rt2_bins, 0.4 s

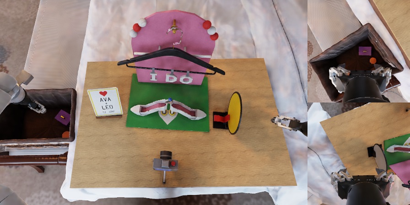R 472 -383 331, 41 7 -91, 17 98 15, 100. L 484 650 155, 14 15 -98, -36 -91 -19, 101. Camera 167 26 1077, 40 8 -91, 14 -99 -2

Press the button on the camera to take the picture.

1 128 128 128 128 128 128 0 128 128 128 128 128 128 0
